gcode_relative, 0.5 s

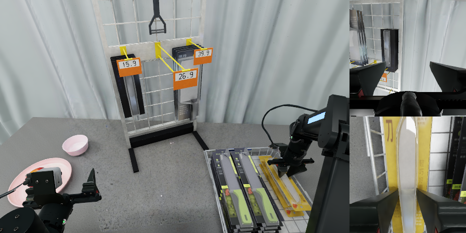R 350 -448 81, -5 1 -100, 3 100 1, 30. L 248 254 299, 99 -1 -10, 0 100 -6, 86. Camera -57 3 709, 80 -4 -60, -6 -100 -1

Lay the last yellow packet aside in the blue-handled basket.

T1 G91 G1 X-0.7 Y0.8 Z-15.3 A0.0 B-0.1 C-0.4 S0.0
